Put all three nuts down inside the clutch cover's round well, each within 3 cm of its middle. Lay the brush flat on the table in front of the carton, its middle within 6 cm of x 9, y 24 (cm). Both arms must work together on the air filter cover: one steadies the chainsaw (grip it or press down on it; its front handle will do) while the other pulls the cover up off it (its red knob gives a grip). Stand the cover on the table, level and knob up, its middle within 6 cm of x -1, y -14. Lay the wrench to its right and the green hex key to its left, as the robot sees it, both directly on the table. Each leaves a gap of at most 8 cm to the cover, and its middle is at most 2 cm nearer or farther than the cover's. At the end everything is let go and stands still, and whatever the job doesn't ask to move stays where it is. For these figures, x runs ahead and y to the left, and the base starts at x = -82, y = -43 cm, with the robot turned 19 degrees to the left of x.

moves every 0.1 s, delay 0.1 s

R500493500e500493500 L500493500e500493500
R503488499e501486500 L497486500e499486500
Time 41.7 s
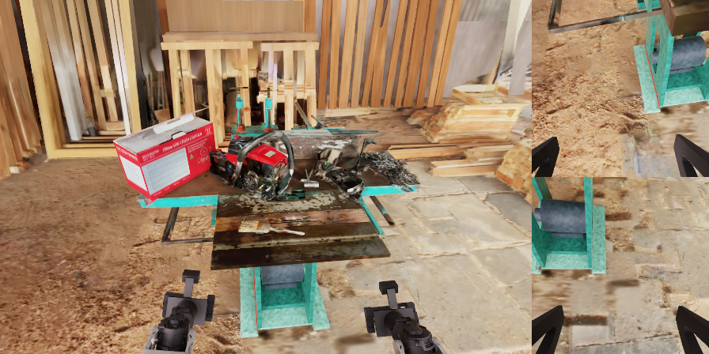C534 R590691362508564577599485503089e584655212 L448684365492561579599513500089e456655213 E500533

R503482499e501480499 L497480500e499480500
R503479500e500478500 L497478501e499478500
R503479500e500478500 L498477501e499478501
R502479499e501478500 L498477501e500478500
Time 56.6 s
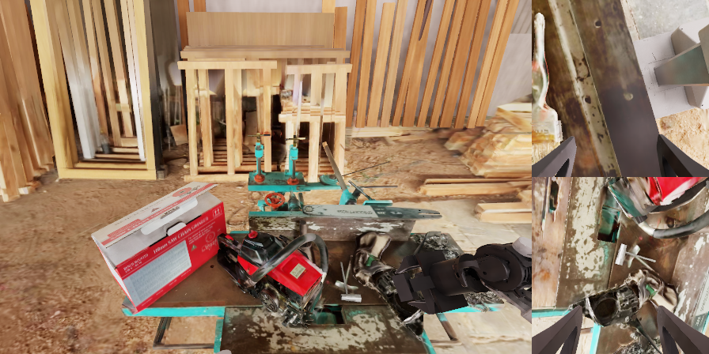C533 R574629336472587541482453587059e661598234 L506682289539591488472500404063e394631235 E500533

B520502502
B520502502
B520502501
B520502501
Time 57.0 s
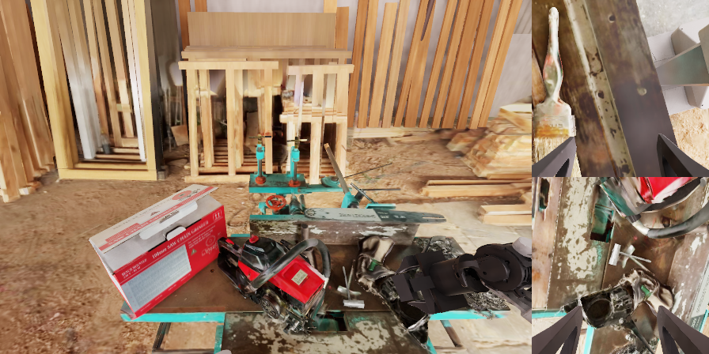C534 R576630338472587541482453587059e664599237 L508683290539591489472500404063e397632235 E500533

B520502502
B520502502
B520502502
B520502502
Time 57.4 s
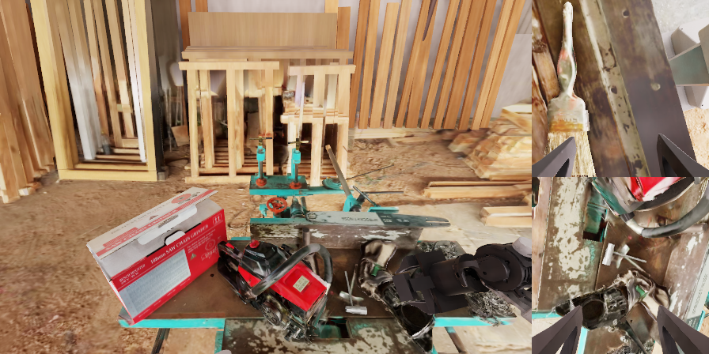C534 R575629334472587541483453587059e661598232 L507682287539591488471500404063e394631234 E500533

B520502502
B520502502
B520502502
B520501501
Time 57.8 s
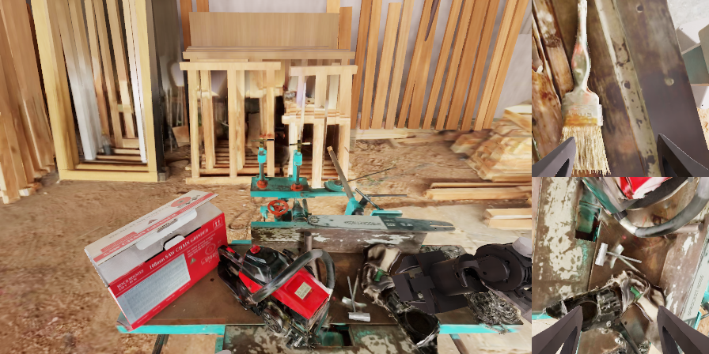C534 R574631336472587541482453587059e661600234 L506683288539591488472500404063e394633235 E500533

B520501501
B520502502
B515502502
B511502501
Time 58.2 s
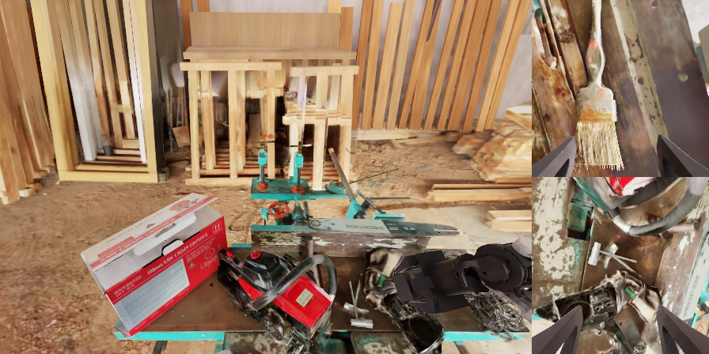C534 R573629336472587541482453587059e660598234 L505681288539591488472500404063e393631234 E500533

B506502500
hold
hold
E459638
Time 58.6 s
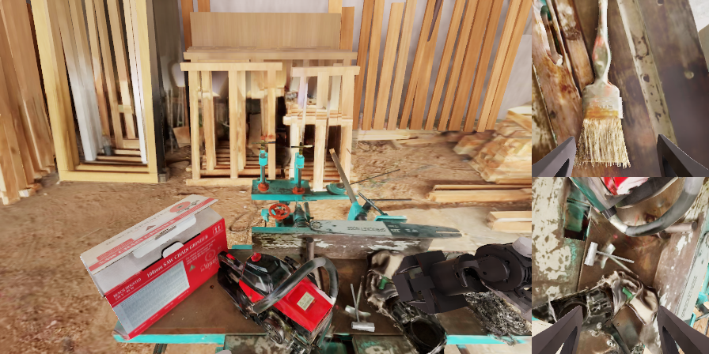C533 R572625336472587541483453587059e658594233 L503678288539591488471500404063e391627236 E498540

E459638
E479594
E500523
hold
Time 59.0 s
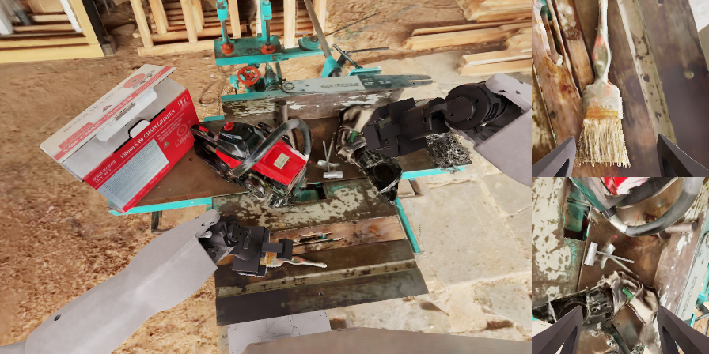C562 R558624341466587536470453583059e659593253 L498676284541591494486500401063e395626216 E492561

hold
L504505502500500505500
L507510505501500510500
L513514509502500515500
L515516514503500518500
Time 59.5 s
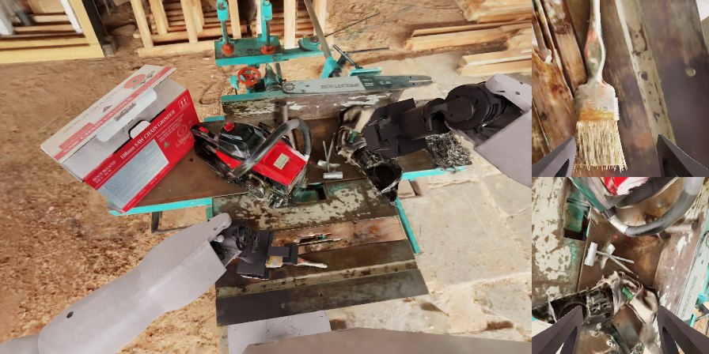C562 R558624341466587536470453583059e659593253 L500681284528596494485498401063e399628220 E492561

L514519514503500511500e527515520
L513519513502500504500e526517500
L508520502
L506519490
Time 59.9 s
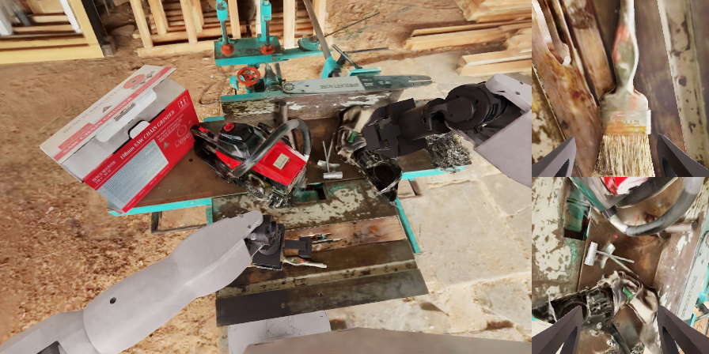C562 R558624341466587536470453583059e659593253 L504689289516599498486500401063e407632226 E492561

L503508495
Le504503493
Le503502495
hold
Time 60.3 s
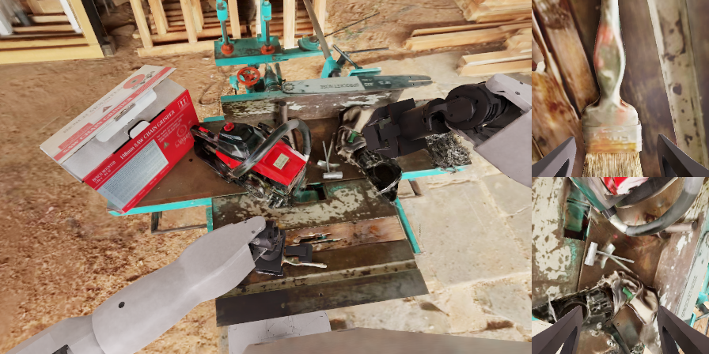C562 R558624341466587536470453583059e659593253 L504691289516599497486500401063e409634224 E492561

L501500496
L501500498
hold
hold
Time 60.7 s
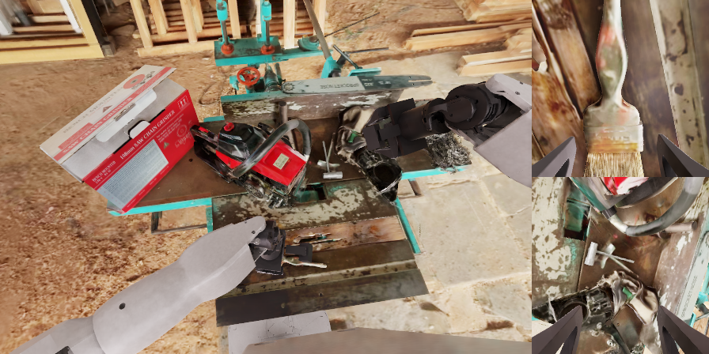C562 R558624341466587536470453583059e659593253 L504692288516599497486499401063e409635224 E492561

L502501500
L504503502501501499500
L504504502e509506490
L502506500e510508488
L502508498
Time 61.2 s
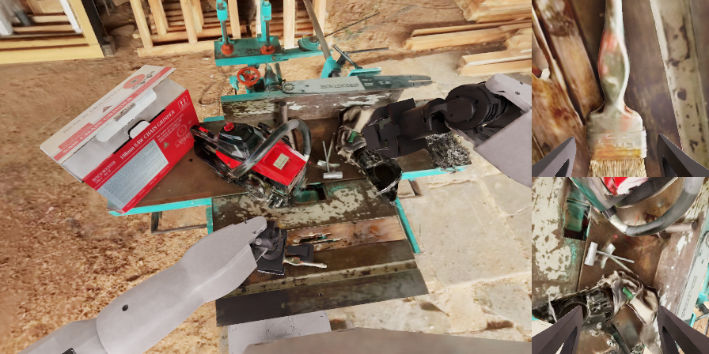C562 R558624341466587536470453583059e659593253 L505693289517598498485501401063e411636222 E492561

L502507497
L500505501
L499505502e509506489
L499505501e511507487
